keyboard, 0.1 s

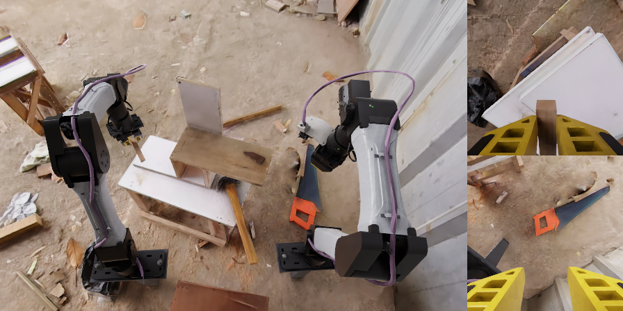R 234 621 386, -9 97 23, 62 -13 77, 35. L -339 773 543, 2 100 -2, 86 -1 51, 14. Camera 1132, 0 85 53, 100 0 0

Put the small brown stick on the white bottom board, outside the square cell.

R> x1 L> d8 f13 w2 x7
